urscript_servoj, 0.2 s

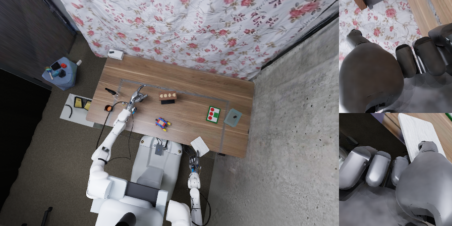R joints -118 -30 10 -130 102 3 -33, 296 -334 3, 98 17 -7, 9 -7 99, 30, tips -27 -151 234, -26 -189 234, 0 -139 141, 17 -145 132, 34 -150 121. L joints 46 32 23 -72 -36 -17 -3, 661 201 156, 43 -90 10, 84 36 -40, 97, tips -55 117 234, -58 232 229, -8 139 139, 10 147 132, 30 150 125. Camera 310 -83 1305, 19 5 -98, 25 -97 0
servoj([-2.0521, -0.5306, 0.1745, -2.2727, 1.7851, 0.0483, -0.5705]) # right
rq_move(175) # right
set_thumb([-0.027, -0.151, 0.234]) # right
set_index([-0.026, -0.189, 0.234]) # right
set_middle([0.000, -0.139, 0.141]) # right
set_ring([0.017, -0.145, 0.132]) # right
set_little([0.034, -0.150, 0.121]) # right
servoj([0.8076, 0.5519, 0.4083, -1.2630, -0.6203, -0.2991, -0.0544]) # left
rq_move(0) # left
set_thumb([-0.055, 0.117, 0.234]) # left
set_index([-0.058, 0.232, 0.229]) # left
set_middle([-0.008, 0.139, 0.139]) # left
set_ring([0.010, 0.147, 0.132]) # left
set_little([0.030, 0.150, 0.125]) # left

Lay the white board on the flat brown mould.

servoj([-2.0028, -0.5341, 0.1560, -2.2647, 1.7880, 0.0504, -0.6011]) # right
rq_move(177) # right
